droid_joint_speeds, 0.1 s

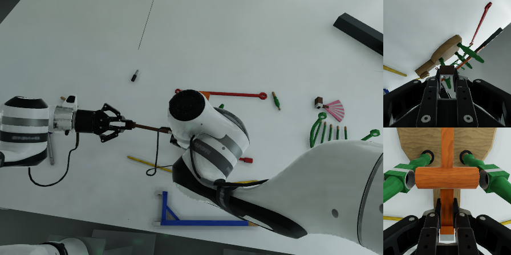R joints 37 11 12 -120 -15 135 65, 393 36 92, 13 -2 -99, -7 -100 1, 17. L joints 9 0 -2 -149 -82 111 9, 444 269 105, 25 -89 -39, 78 -5 62, 22. Camera 140 8 756, 45 5 -89, 14 -99 1

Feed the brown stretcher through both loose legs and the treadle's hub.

[0.00, 0.00, 0.00, 0.00, 0.00, 0.00, 0.00, 1.00, -0.07, -0.01, 0.00, -0.02, -0.07, 0.04, 0.00, 1.00]
